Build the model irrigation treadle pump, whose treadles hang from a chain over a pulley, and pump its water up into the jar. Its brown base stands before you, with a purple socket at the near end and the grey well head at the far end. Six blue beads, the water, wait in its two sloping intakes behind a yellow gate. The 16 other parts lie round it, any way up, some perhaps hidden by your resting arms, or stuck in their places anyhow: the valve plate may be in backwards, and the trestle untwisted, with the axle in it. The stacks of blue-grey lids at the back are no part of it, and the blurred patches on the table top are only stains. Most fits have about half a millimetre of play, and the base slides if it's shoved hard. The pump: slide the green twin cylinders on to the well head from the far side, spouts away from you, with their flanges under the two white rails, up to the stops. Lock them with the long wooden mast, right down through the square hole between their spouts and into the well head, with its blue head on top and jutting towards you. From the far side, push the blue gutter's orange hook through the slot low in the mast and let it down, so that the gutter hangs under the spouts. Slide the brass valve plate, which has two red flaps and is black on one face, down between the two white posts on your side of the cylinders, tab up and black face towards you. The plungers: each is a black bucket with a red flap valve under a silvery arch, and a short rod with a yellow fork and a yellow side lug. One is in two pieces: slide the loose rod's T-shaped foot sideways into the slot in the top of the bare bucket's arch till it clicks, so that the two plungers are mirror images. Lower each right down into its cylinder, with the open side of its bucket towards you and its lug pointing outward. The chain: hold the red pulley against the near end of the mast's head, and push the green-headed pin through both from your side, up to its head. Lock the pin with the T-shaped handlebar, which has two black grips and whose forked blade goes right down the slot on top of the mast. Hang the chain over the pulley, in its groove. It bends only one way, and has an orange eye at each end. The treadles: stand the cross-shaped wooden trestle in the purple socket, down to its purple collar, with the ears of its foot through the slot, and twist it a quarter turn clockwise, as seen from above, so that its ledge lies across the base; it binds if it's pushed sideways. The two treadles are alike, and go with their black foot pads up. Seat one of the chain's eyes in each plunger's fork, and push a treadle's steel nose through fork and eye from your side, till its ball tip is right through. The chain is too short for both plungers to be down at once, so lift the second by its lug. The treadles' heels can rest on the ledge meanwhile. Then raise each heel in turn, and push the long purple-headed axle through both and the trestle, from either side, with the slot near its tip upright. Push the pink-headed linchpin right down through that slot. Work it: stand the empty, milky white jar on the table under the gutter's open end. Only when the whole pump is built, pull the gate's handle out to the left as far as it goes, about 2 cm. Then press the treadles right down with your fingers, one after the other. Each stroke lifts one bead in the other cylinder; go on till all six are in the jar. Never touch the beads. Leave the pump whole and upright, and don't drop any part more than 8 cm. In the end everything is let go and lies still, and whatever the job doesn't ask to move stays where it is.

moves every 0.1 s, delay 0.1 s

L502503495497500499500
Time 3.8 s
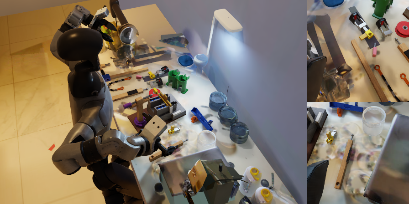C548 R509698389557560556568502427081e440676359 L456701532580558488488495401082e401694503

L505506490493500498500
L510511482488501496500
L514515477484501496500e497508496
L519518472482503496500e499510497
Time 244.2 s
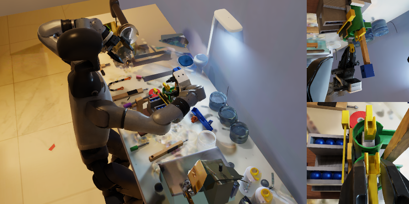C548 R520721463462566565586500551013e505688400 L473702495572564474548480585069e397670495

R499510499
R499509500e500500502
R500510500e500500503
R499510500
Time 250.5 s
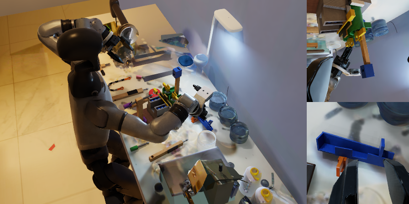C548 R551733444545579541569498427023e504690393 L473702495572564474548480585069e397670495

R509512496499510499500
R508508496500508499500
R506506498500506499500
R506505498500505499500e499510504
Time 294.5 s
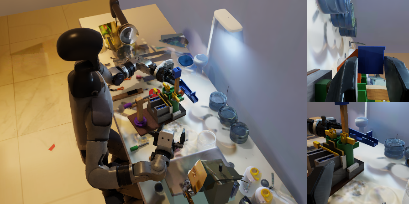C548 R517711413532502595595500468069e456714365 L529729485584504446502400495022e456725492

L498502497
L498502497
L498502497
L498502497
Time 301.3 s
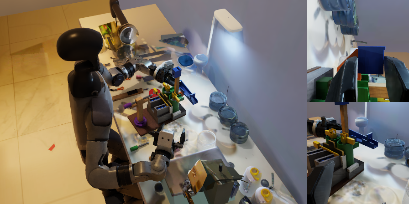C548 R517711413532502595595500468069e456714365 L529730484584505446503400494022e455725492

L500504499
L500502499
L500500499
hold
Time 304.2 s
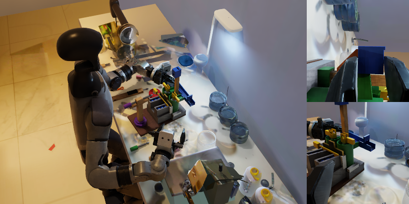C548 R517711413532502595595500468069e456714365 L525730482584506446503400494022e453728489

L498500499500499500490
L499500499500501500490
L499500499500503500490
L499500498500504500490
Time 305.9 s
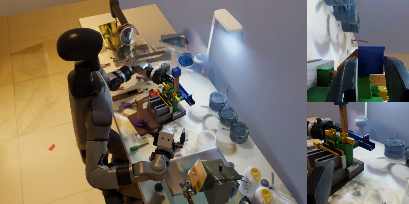C548 R517711413532502595595500468069e456714365 L525730482585506447503400494022e452729488

L500508499
L500509499
L500510500
L500509500501500503490
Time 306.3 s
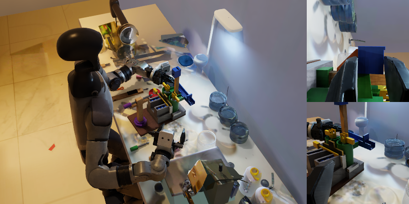C548 R517711413532502595595500468069e456714365 L525730482585503447500400495022e452729489

L500500500500500500490
hold
hold
hold
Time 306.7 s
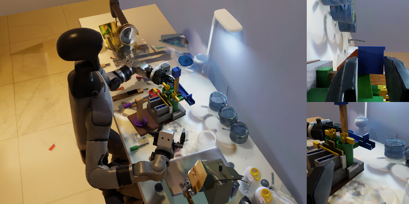C548 R517711413532502595595500468069e456714365 L525730482585503447500400495022e452729489

hold
L500502499501500502490
L499503499501499504490
L499504499501500503490
L500504500
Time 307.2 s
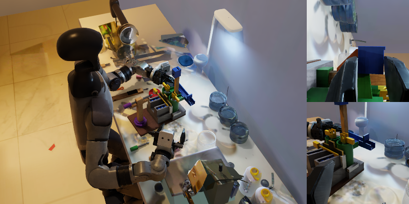C548 R517711413532502595595500468069e456714365 L525730482585504447502400495022e452729488

L500505499
L500506499501502502490
L500506500
L500507500501500502490
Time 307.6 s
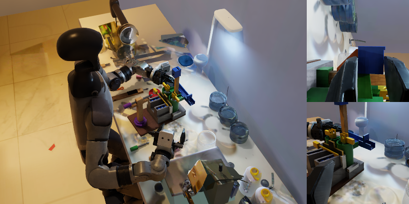C548 R517711413532502595595500468069e456714365 L525730482585504447501400495022e452729488

L500507500
L500507500
L500508500
L500508500
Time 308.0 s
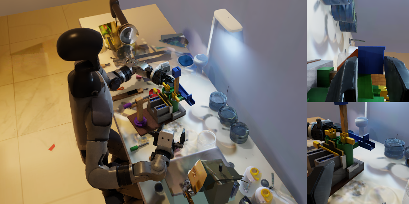C548 R517711413532502595595500468069e456714365 L525731482585503447501400495022e452729489

L500507500502500503490
L499507500502500503490
L499507500501500503490
L499507500
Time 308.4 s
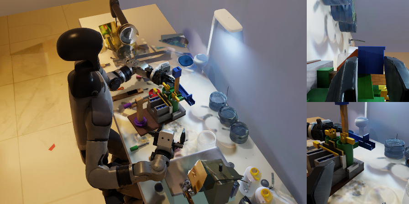C548 R517711413532502595595500468069e456714365 L525731482585503447501400495022e452729489

L499507500
L499507500
L499507500
L499507500
L499507500
L499507500
L499507500
L500506500
L500506500
L500505500
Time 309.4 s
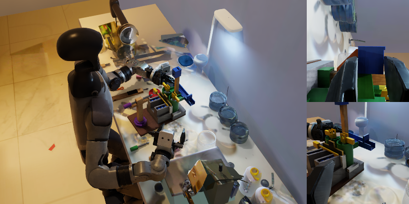C548 R517711413532502595595500468069e456714365 L525731482585503447501400496022e452729489

L499505500
L499505500
L500503499502501503490
L501502499502502505490
L500501499501501506490
L499496498498501504490
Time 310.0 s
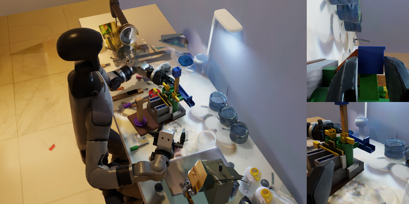C548 R517711413532502595595500468069e456714365 L525732482584508447505400494022e453728489

L498496498
L498496497499503499490
L498496497499501498490
L498497497
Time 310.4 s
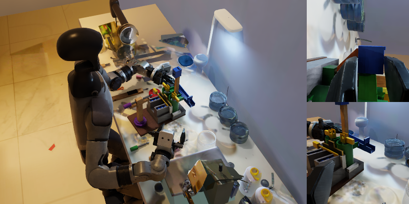C548 R517711413532502595595500468069e456714365 L525732482584511447509401495022e453728489

L498497497
L499498497500503499490e505499498
L499499497e504499498
L499500497500501499490
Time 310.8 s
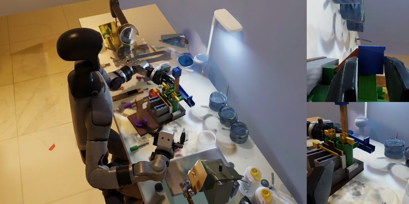C548 R517711413532502595595500468069e456714365 L525732482584510446509401495022e453729488

L499501497
L499501498
L500502498501501498490
L501502498
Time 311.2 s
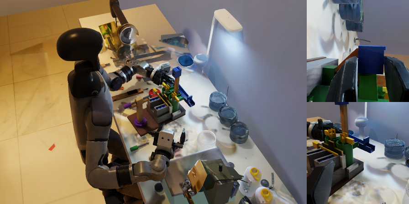C548 R517711413532502595595500468069e456714365 L525732482584509447508400495022e454729488

L501503498
L501504499
L501503499
L501503499
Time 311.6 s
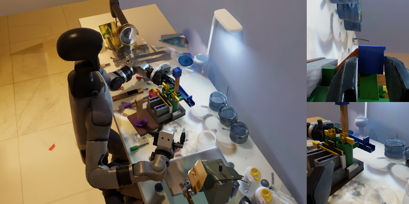C548 R517711413532502595595500468069e456714365 L525732482584507446505400495022e453728488

L501502499
L501502499
L501502499
L501502499
L501503499
L501502499
L501502499501501501518
L500502499501501501518
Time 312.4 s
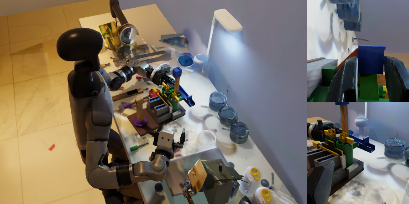C548 R517711413532502595595500468069e456714365 L525732482584507446506400495024e453728488

L500501498500501500513
L501496500
L501495500
L501496501
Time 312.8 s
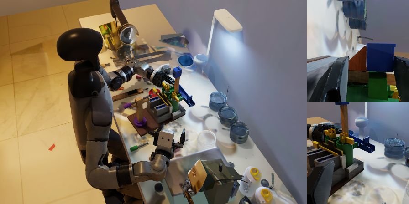C548 R517711413532502595595500468069e456714365 L525734482583510445508400494038e453728488

L494494506
L486494511
L481492515501500497500
L480491516502500496500
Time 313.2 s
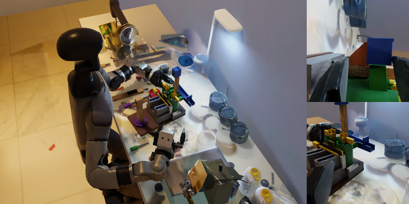C548 R517711413532502595595500468069e456714365 L522734483583510445508401494039e452728489

L484491512507502493500
L490486508510505489500
L492490506515507488500
L491494505517508488500e484490522
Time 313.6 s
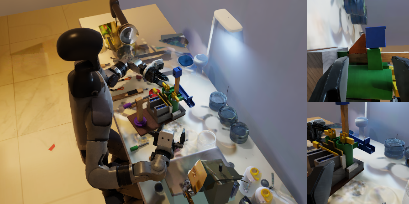C548 R517711413532502595595500468069e456714365 L516733487581510443502401484039e448728493

L490495504517508487508e482489522
L491495503517509486508
L493495501516510485512
L492496504517509485508
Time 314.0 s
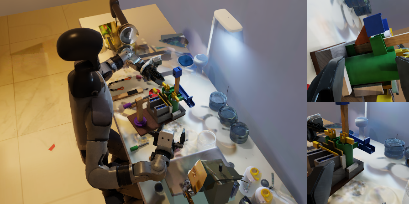C548 R517711413532502595595500468069e456714365 L512733489576514437487407465048e442724500

L491497504518508486508
L491497505518508486505
L492497506518509485510
L492499507518509485508
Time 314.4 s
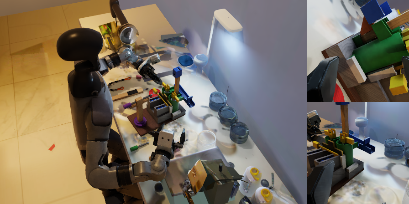C548 R517711413532502595595500468069e456714365 L508735490571518432471419448060e438721504

L491500507518509485509
L491501507518509485505
L491501507518509485508
L491502507518509485506
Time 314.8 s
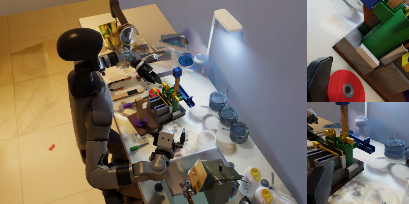C548 R517711413532502595595500468069e456714365 L505737492566523429455437437071e435720505

L490504508518509486500
L490505508519509486500
L490506509519508486500
L491507509519508486500
